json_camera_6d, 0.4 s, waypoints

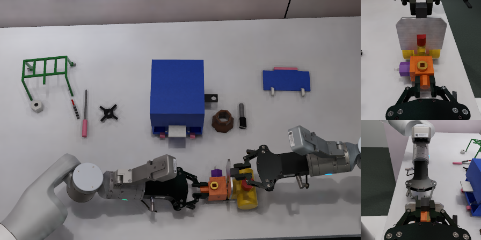R 119 104 950, -96 16 21, -5 -90 44, 14. L 46 153 1030, 94 10 34, 6 89 -44, 16. Camera 1039, 0 -45 -89
{"right": {"position": [0.119, 0.104, 0.950], "rotation": [-0.260, -0.416, -0.871, -0.047, -0.896, 0.442], "gripper": 0.014}, "left": {"position": [0.046, 0.153, 1.030], "rotation": [0.348, -0.434, -0.831, 0.060, 0.895, -0.442], "gripper": 0.016}}

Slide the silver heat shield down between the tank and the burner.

{"right": {"position": [0.119, 0.109, 0.961], "rotation": [-0.260, -0.419, -0.870, -0.046, -0.895, 0.444], "gripper": 0.000}, "left": {"position": [0.046, 0.153, 1.030], "rotation": [0.348, -0.434, -0.831, 0.060, 0.895, -0.442], "gripper": 0.000}}
